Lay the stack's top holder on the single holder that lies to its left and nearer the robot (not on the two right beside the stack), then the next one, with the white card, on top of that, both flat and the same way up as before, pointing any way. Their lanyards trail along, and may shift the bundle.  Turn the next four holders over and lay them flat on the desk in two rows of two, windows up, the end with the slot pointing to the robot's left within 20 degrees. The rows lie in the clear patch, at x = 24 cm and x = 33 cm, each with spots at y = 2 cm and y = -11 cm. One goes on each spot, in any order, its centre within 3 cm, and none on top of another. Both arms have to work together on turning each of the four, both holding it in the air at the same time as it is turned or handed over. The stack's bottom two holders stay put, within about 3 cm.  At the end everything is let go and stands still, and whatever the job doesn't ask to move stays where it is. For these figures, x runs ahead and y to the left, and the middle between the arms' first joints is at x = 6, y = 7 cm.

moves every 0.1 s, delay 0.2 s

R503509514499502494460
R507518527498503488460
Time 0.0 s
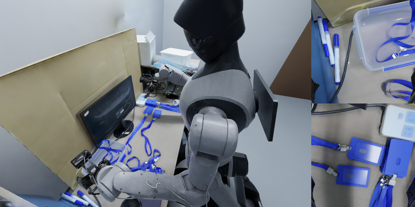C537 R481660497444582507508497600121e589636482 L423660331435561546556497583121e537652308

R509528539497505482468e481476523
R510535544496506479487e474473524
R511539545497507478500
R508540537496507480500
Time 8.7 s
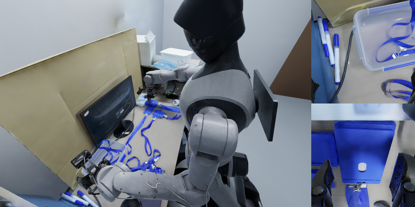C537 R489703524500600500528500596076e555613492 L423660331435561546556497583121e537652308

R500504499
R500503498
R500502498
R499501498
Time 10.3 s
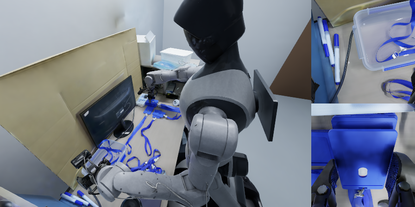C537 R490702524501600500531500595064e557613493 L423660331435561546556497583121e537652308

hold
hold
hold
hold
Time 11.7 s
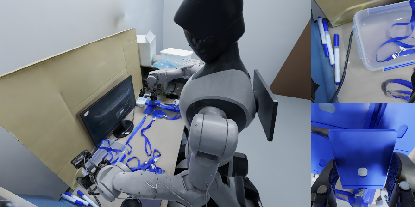C537 R497696506503600497509502600064e569609498 L423660331435561546556497583121e537652308

R517514470499488498500e504497502
R514517476499490498500e500498501
R511517481499491498500
R506517487499493499500
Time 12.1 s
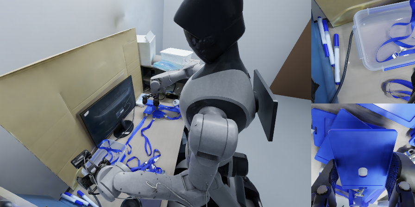C537 R504701492507600496491505599064e573609499 L423660331435561546556497583121e537652308

R504518489499494499500
R502515495
R501512497
R501507499
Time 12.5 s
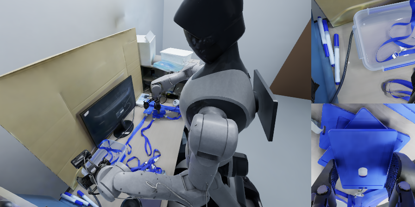C537 R507707488509599495482506598064e572610498 L423660331435561546556497583121e537652308

R501503499
hold
hold
hold
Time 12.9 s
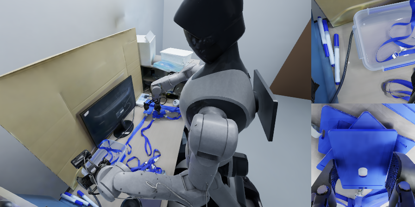C537 R507709487509599495482506598064e571611498 L423660331435561546556497583121e537652308

hold
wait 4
R500500500500500500514
R500500500500500500513
R499490502500502500508
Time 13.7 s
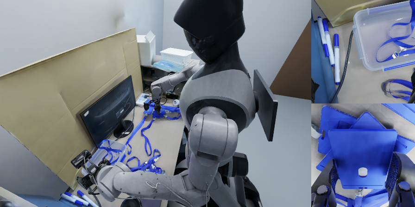C537 R507709487509599495482506598066e571611498 L423660331435561546556497583121e537652308

R498480505501503501500
R489470519502509502500
R484468531502514503500
R477474547502518504500
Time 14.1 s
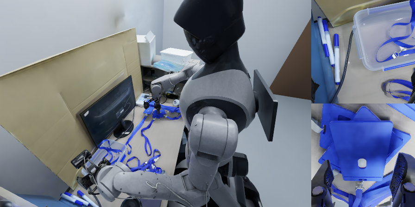C537 R506704489509599496485506599076e572610498 L423660331435561546556497583121e537652308

R475482555503520503500
R474493553503519503500
R473500547502518504500
R479508538501515503500e473501492
